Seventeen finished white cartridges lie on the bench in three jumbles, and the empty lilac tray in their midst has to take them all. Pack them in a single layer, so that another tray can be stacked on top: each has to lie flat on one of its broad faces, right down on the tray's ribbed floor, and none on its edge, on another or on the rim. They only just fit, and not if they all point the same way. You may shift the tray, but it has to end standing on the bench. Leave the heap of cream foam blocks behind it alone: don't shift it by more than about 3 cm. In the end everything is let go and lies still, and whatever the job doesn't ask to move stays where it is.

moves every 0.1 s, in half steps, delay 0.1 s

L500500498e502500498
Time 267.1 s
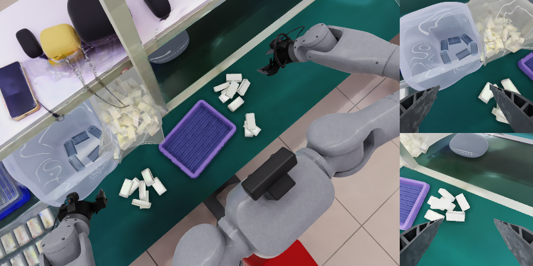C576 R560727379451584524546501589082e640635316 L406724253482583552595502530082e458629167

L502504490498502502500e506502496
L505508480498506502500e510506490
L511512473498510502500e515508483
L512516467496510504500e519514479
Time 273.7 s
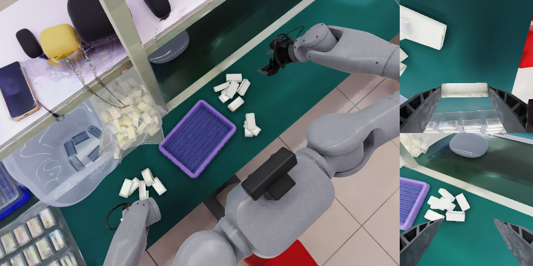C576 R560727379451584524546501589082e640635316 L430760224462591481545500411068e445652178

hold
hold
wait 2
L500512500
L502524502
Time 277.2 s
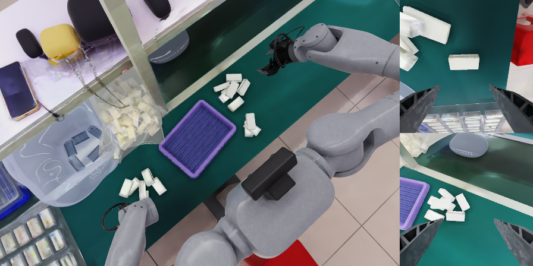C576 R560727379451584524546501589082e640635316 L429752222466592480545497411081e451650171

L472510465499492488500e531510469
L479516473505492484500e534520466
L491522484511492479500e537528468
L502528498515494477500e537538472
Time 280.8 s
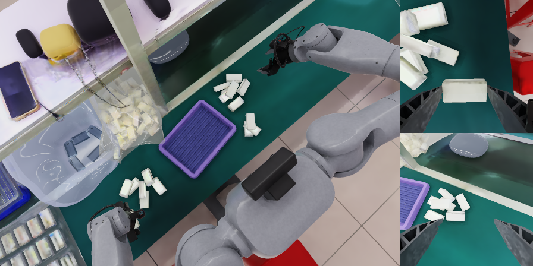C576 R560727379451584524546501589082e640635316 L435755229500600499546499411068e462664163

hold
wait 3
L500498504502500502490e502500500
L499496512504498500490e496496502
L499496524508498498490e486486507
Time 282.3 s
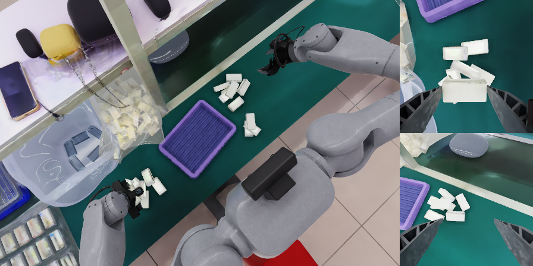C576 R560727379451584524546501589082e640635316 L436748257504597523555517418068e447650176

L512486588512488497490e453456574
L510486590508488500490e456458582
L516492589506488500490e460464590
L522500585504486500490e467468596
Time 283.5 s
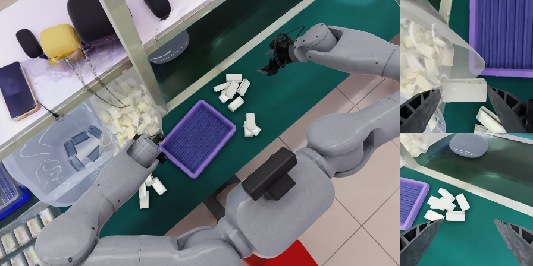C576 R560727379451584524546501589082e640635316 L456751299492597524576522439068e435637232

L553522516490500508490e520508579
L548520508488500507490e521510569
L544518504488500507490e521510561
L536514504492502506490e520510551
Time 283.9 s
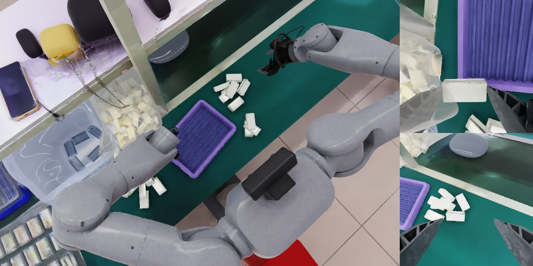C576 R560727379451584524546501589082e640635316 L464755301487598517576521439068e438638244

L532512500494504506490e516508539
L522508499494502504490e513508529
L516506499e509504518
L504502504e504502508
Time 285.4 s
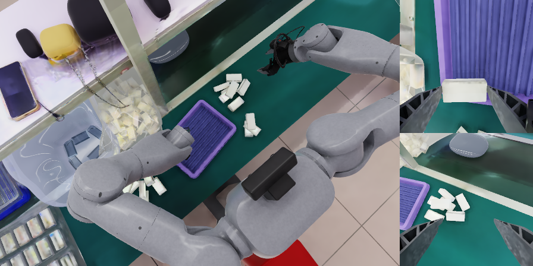C576 R560727379451584524546501589082e640635316 L471763300485598515575521437068e443641255

L494522492
L492516490
L494510492e504494506
L496504496e504492506
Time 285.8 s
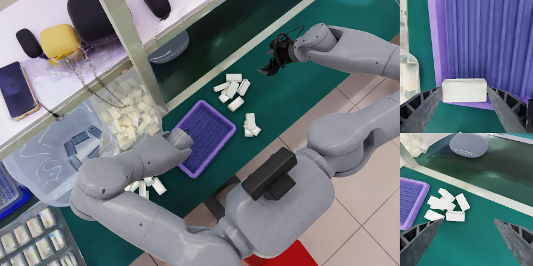C576 R560727379451584524546501589082e640635316 L470767299485598514575521437068e444642256

L496498500500500500514
L496498500500500500509
L496500500500500500505
L496500498
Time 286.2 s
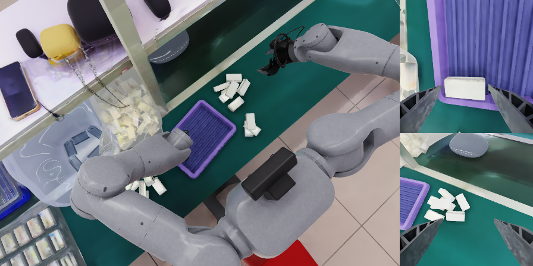C576 R560727379451584524546501589082e640635316 L470766299485598514575520437077e444642257

hold
hold
L498500500
L496500502
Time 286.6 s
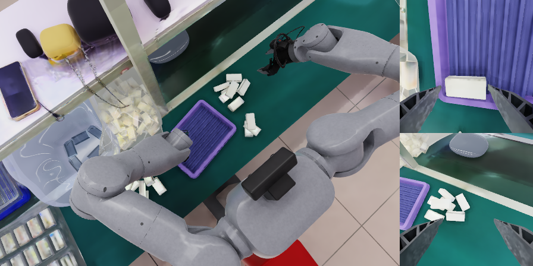C576 R560727379451584524546501589082e640635316 L470766299485598514575520437077e444642256

L490500508
L485500513
L488500509
L496500504
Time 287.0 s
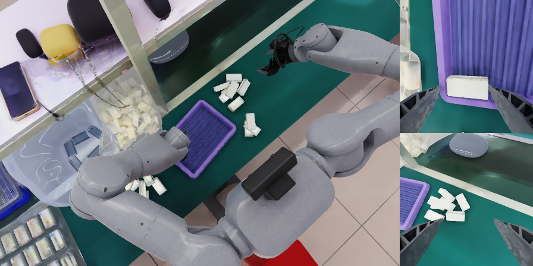C576 R560727379451584524546501589082e640635316 L468766300485598514575520437077e444641256

L506480498500500500505
L510462494500500500505
L497426480
L480400467e491406446
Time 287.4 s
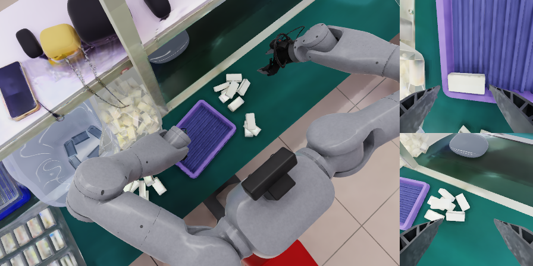C576 R560727379451584524546501589082e640635316 L468756297486598514575520437081e443634253

L481432479e498432464
L490478496
hold
hold
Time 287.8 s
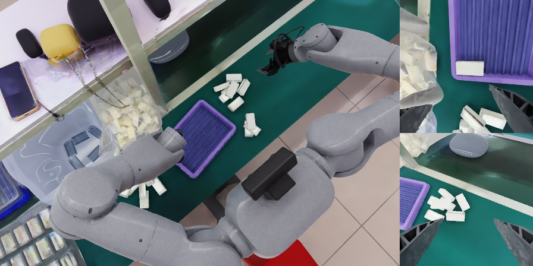C576 R560727379451584524546501589082e640635316 L466751295485598514575521437081e443627249

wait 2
Le500502500
L502506502500500496500e498504500
L502512508500502490500e498506500
L495516512499502488500e496510498
L491520512497504486500e496512498
L490524510495506484500e494516498
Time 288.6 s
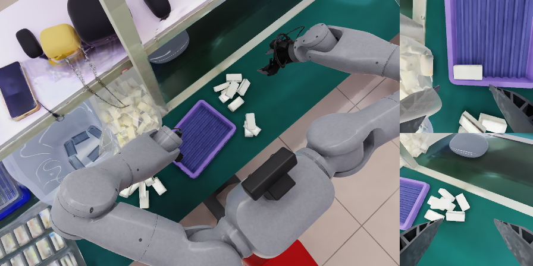C576 R560727379451584524546501589082e640635316 L467754297495599513574513434081e442629248

L484524507495506482500e494516498
L480524499493510482500e494516496
L471522487489514484500e494518496
L469520475485514485500e494520496
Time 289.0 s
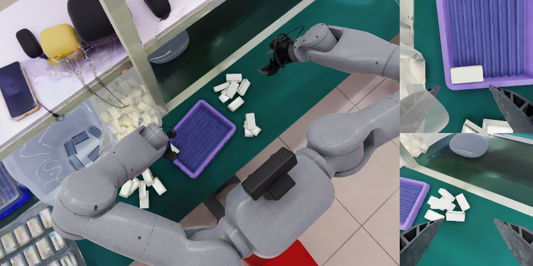C576 R560727379451584524546501589082e640635316 L464759296511599505567496426081e441633248

L460518466481516485500e494520496
L456516456479518487500e494520496
L449512448478516491500e494518496
L449508440478516493500e496516496
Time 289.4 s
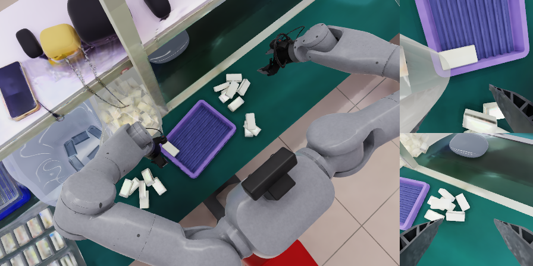C576 R560727379451584524546501589082e640635316 L457761287520597489557480420081e440636247

L449502440478514495500e496514494
L451498442478512497500e496514496
L458496452482510497500e498512496
L466496462486506499500e498508498
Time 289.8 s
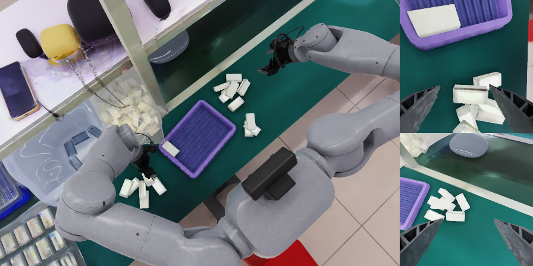C576 R560727379451584524546501589082e640635316 L447761275521594472547465419081e439638247

L479498477492504500500e498506498
L492500492e500504500
hold
hold
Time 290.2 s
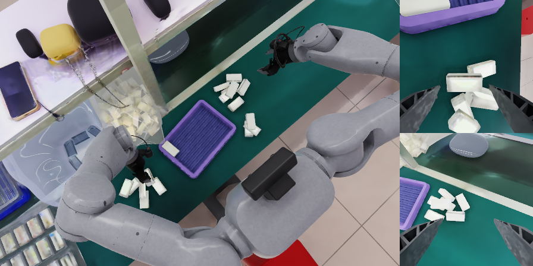C576 R560727379451584524546501589082e640635316 L445760272520593468546462419081e439640247

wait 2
L502510498
L506522494498500500500
L510528490
L510528492
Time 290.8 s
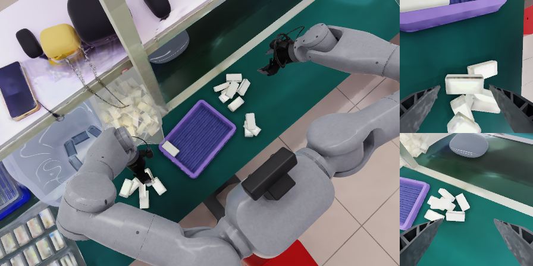C576 R560727379451584524546501589082e640635316 L446764271521592467546462420081e439641247

L506518494
L502510496
L500506498
L500504500500500500476
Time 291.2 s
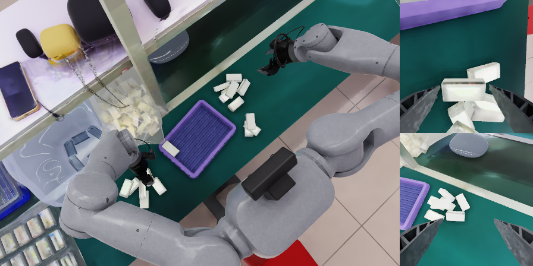C576 R560727379451584524546501589082e640635316 L447766270521592467546461420081e439643248

L498502500500500500476
L498500500500500500487
L500500500498500500490
L500500500498500500490
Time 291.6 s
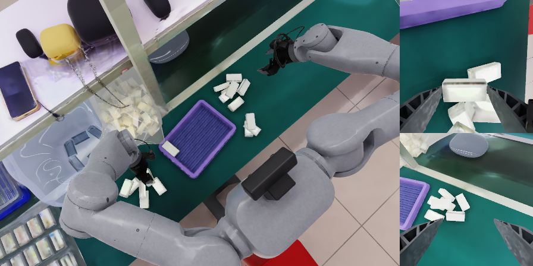C576 R560727379451584524546501589082e640635316 L446767270521592467546461420068e439643247

L500500500500500500490
L500474500
L500450500
L515426515
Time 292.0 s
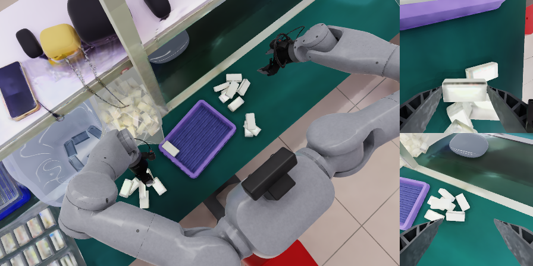C576 R560727379451584524546501589082e640635316 L447762270521592467545461420068e439640247

L531416527
L523448523
L507482512
hold
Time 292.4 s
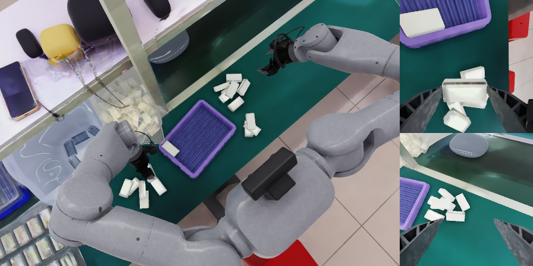C576 R560727379451584524546501589082e640635316 L450752273521592467546461420068e440633245

hold
L504500504e502498502
L511504516504498502490e502498506
L522508533512496501490e504498508
L534512546516494501490e507496514
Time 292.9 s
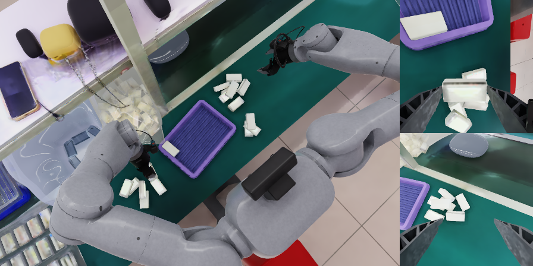C576 R560727379451584524546501589082e640635316 L453753278521594473548466419068e441632247

L539512558518492503490e509496520
L545512564520490505490e511496522
L549512568520488505490e513496523
L549510568520486507490e515496527
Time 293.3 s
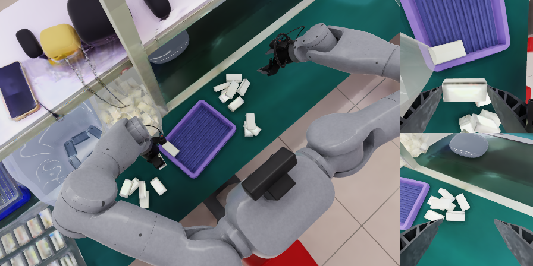C576 R560727379451584524546501589082e640635316 L461756290519597487556479420068e442632250

L547508566520486509490e517496527
L547506558519486511490e517496529
L543504552517486513490e519496529
L538504540515488513490e519496529
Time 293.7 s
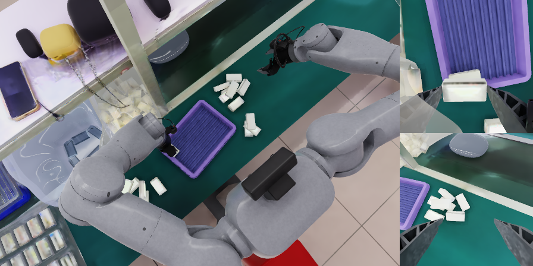C576 R560727379451584524546501589082e640635316 L469757303511599504567495426068e446631256

L533502530513488515490e519498527
L527500521509488518490e519498527
L523498515507490516490e521498525
L518498507505494516490e519498523
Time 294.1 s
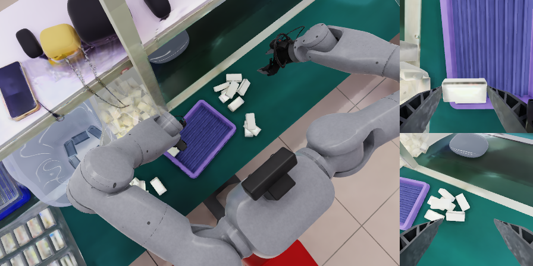C576 R560727379451584524546501589082e640635316 L474757308496599512574511434068e450631262

L514498499503494516490e517498521
L512496497503496514490e515498517
L508496496501498512490e513500513
L506496496500498508490e511500512
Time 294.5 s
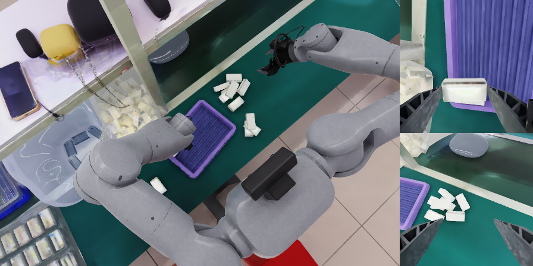C576 R560727379451584524546501589082e640635316 L475757307486598513575519437068e453630264

L506498498500500504490e506500508
Le504500504
hold
hold
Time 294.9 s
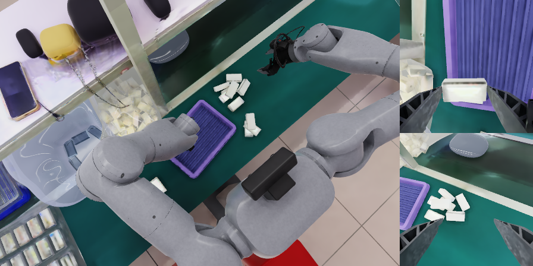C576 R560727379451584524546501589082e640635316 L475757307484598512575520437068e455631267

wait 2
L506510500494500506490
L508522496488498511490
L510518500492498506490
L504520502
L500526502e513514515
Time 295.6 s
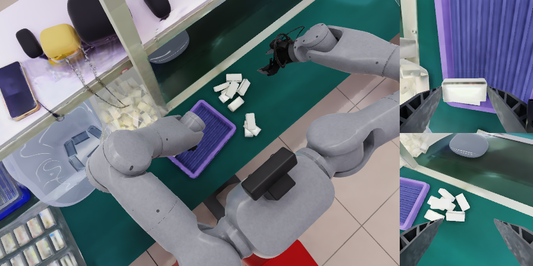C576 R560727379451584524546501589082e640635316 L477761307480598508575521437068e458634270

L498532500e515518517
L496528498
L494522492
L491518488
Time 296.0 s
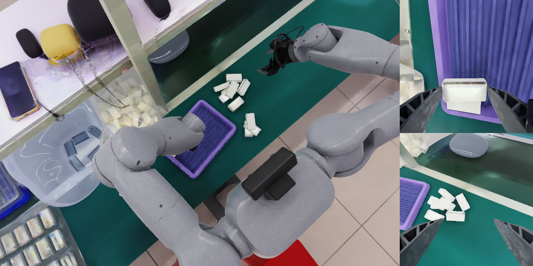C576 R560727379451584524546501589082e640635316 L477765306480598508574521436068e459636272

L492510492
L494504496
L496502498500500500514
L496502498500500500509
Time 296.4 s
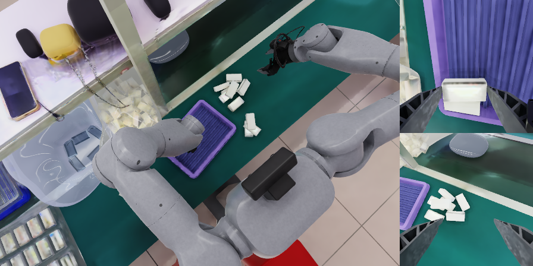C576 R560727379451584524546501589082e640635316 L476766306480598508574521436071e458637272

L496502498498500500505
hold
hold
hold
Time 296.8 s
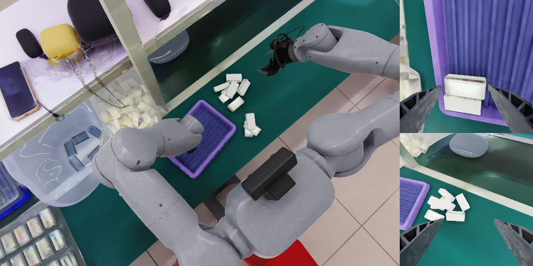C576 R560727379451584524546501589082e640635316 L476766305480598508574520436077e458637272

L498500502
hold
L490500506
L484500511
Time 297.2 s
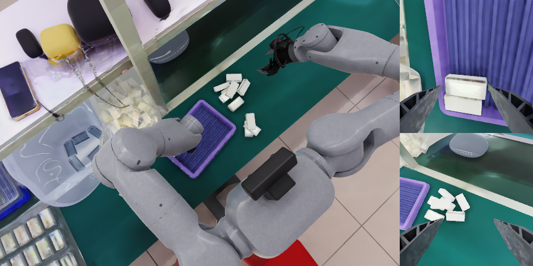C576 R560727379451584524546501589082e640635316 L475766306480598507574520436077e458637272

L488500511
L494498504
L504480498500500500505
L510460494500500500505
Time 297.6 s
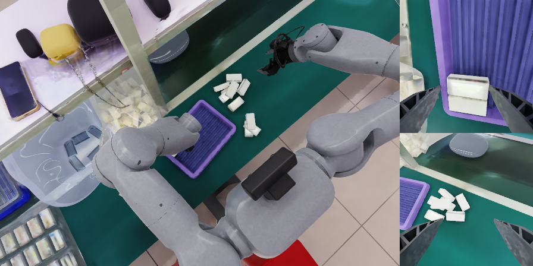C576 R560727379451584524546501589082e640635316 L474764306480598507574520436079e458633270

L495424482
L479400469
L481432481
L494476498
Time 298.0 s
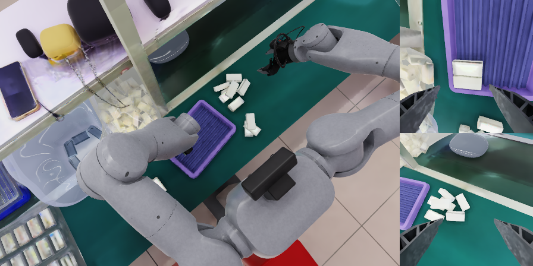C576 R560727379451584524546501589082e640635316 L471751302479598507574520436081e456625266

L502496500
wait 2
L496500496e496498496
L479506487502502500500e489500486
L459516470502504498500e479500475
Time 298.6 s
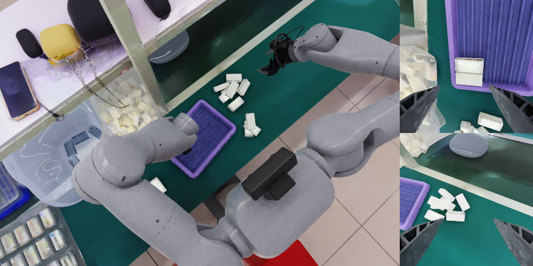C576 R560727379451584524546501589082e640635316 L469752301480598509573521435081e453623262

L445524447498506496500e470500463
L438528427496508494500e464500456
L446530410494510490500e461502448
L455532396491510488500e463502444
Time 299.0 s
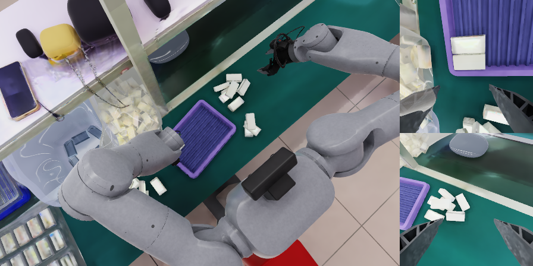C576 R560727379451584524546501589082e640635316 L459757289485599508569516429081e448623255

L471530387491510486500e465504444
L487526387489510484500e469504445
L499522396489508484500e476506451
L504516420491506486500e482504463
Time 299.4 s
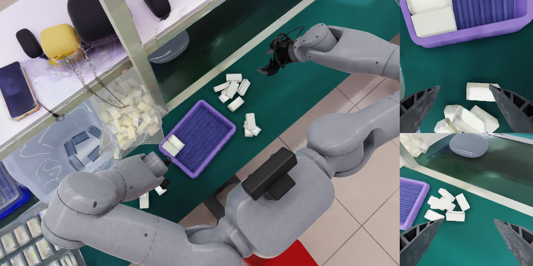C576 R560727379451584524546501589082e640635316 L456762265497600502563503422081e442624245

L506508448494504490500e491502476
L501502480e496500490
L500500496
hold
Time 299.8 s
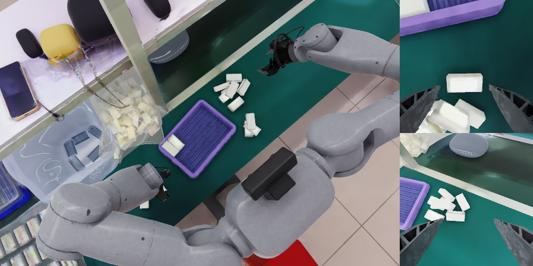C576 R560727379451584524546501589082e640635316 L457763261500600500562500421081e441625241

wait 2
L500512500
L500524500
L500530500
L500530502
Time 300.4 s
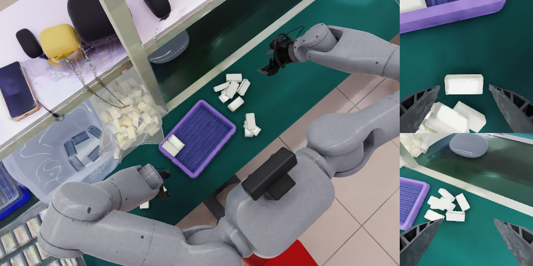C576 R560727379451584524546501589082e640635316 L457767260501600500562499422081e440627242

L500520502
L502512502
L500508502
L500506502500500502476
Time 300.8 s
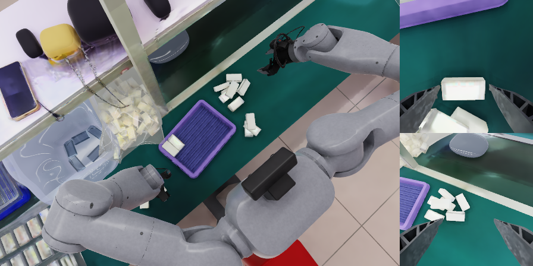C576 R560727379451584524546501589082e640635316 L457770260500600500562499422076e440630244

L498502504500500502476
L500500502500500500487
L500500502500500500490
L500500502500500500490
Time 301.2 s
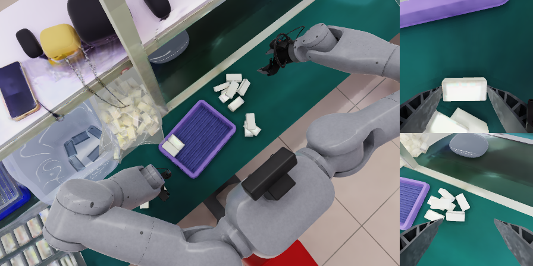C576 R560727379451584524546501589082e640635316 L457770261500600500562500422068e440629243

L500500502500500500490
L500476500
L500450500
L513428517
L526418533
L519448529
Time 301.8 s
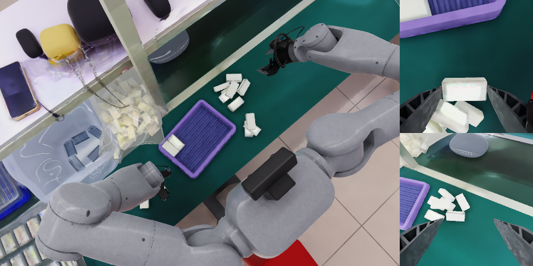C576 R560727379451584524546501589082e640635316 L459757263500600499563499422068e442622241

L505482512
hold
hold
hold
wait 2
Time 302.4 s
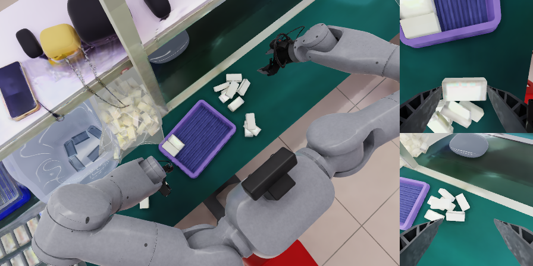C576 R560727379451584524546501589082e640635316 L460755265500600500562500422068e443618241

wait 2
L502500506502498500490e500500504
L511502523506496502490e505504516
L520502547510494506490e510508532
L535504562510492508490e514512545
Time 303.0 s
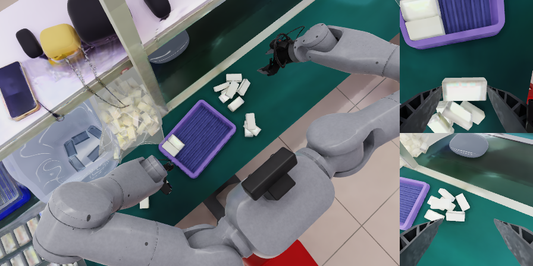C576 R560727379451584524546501589082e640635316 L462755271497600505566505425068e445619245

L545506568512490507490e519516555
L553506570512490507490e523520561
L559506561510490508490e527522563
L563506553508490508490e529524561
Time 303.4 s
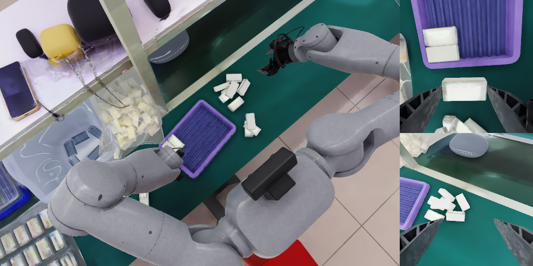C576 R560727379451584524546501589082e640635316 L472756284490599512572516433068e449623256

L562504539504492508490e529526555
L557504527504494508490e526524547
L547502518502496506490e522520535
L532502506e513512521
